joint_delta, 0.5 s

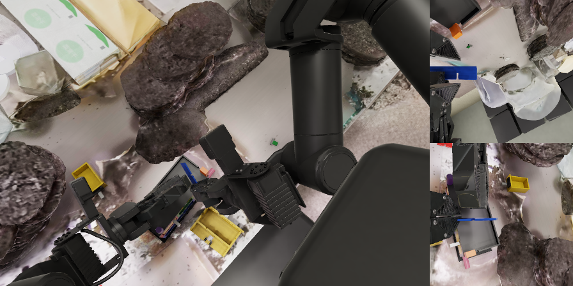R joints -92 -21 141 -146 -118 -64 -70, 290 1 248, 50 24 -83, -5 -95 -30, 3. L joints -43 58 -68 -105 94 39 -30, 326 22 262, -6 -95 -30, -50 -23 83, 35. Camera 178 68 946, 22 -23 -95, -72 -69 0

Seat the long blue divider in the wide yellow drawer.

R500500500500500500500497 L497513502496499503489501
